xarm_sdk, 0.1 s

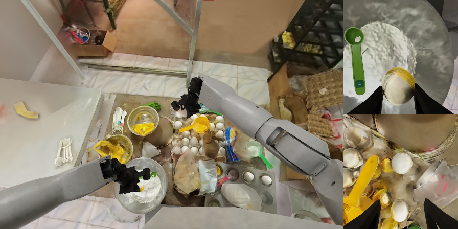R 563 -9 138, -21 24 -95, 90 44 -9, 53. L 202 221 118, -25 -35 -90, -94 -13 31, 37. Base. Head 0 64. Camera 161 62 952, 43 0 -90, 0 -100 0
right.set_servo_cartesian([563.1, -8.9, 138.1, -174.9, -17.7, 114.5])
right.set_gripper_position(499)
left.set_servo_cartesian([201.7, 221.2, 118.3, 161.1, -17.1, -76.5])
left.set_gripper_position(354)
base.move(0.0, 0.0, 0.0)
head.move(0.0, 64.3)

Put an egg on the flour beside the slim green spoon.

right.set_servo_cartesian([553.7, 12.8, 114.3, -175.5, -17.3, 118.3])
right.set_gripper_position(512)
left.set_servo_cartesian([203.8, 216.9, 114.9, 161.2, -17.4, -76.5])
left.set_gripper_position(306)
